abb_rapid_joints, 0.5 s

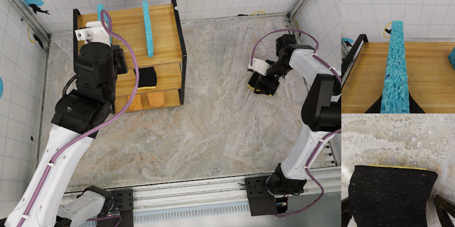R joints -9 124 88 -50 -9 -67, 415 -351 14, 9 14 -99, 84 -54 0, 95. L joints -27 77 82 -28 -27 -10, 398 198 383, 94 5 -35, 5 -100 0, 8. Camera 28 58 873, 32 -2 -95, -9 -100 -1
T_ROB_R: MoveAbsJ [-9.3,124.0,87.8,-50.0,-9.3,-67.1], vmax, fine, tool0;
T_ROB_R: g_MoveTo 95.0;
T_ROB_L: MoveAbsJ [-27.0,77.4,82.2,-28.2,-26.8,-10.4], vmax, fine, tool0;
T_ROB_L: g_MoveTo 7.9;

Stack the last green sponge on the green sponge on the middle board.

T_ROB_R: MoveAbsJ [-8.6,125.1,87.1,-49.3,-9.2,-66.9], vmax, fine, tool0;
T_ROB_R: g_MoveTo 52.4;
T_ROB_L: MoveAbsJ [-26.8,75.9,79.4,-26.1,-26.9,-10.9], vmax, fine, tool0;
T_ROB_L: g_MoveTo 60.3;
